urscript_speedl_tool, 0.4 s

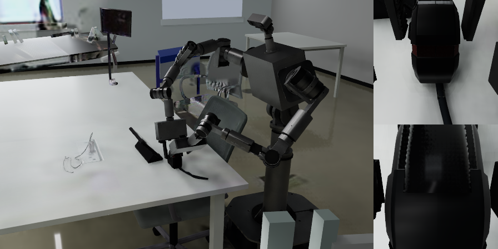R -63 788 1743, 9 97 -22, 92 0 40, 66. L -32 743 1671, -32 61 72, 92 0 40, 72. Camera 840, 0 34 94, 100 0 0

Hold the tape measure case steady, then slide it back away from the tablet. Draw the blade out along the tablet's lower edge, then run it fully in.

speedl(in_tool([0.170, 0.001, -0.045, -0.01, 0.28, -0.02]), a=5) # right
rq_move(22) # right
speedl(in_tool([0.000, 0.000, 0.000, 0.00, 0.00, 0.00]), a=5) # left
rq_move(0) # left
